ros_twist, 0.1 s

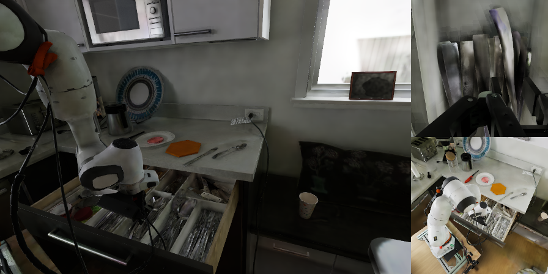R 401 -28 -124, 3 16 -99, -23 96 15, 29. Camera 75 -598 448, 75 53 -38, 56 -83 -6

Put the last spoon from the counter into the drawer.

twist: {linear: {x: 0.000, y: 0.000, z: 0.000}, angular: {x: 0.00, y: 0.00, z: 0.00}}
gripper: {position: 0.028}
